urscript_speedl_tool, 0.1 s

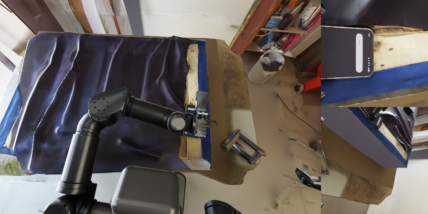R 512 585 22, -32 59 75, 93 2 38, 107. L 163 758 219, 7 94 34, 99 -1 -16, 107. Camera 766, 0 93 36, 100 0 0

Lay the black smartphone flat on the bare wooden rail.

speedl(in_tool([0.000, 0.000, 0.000, 0.00, 0.00, 0.00]), a=5) # right
rq_move(0) # right
speedl(in_tool([0.031, 0.001, -0.128, 0.00, 0.00, 0.00]), a=5) # left
rq_move(0) # left
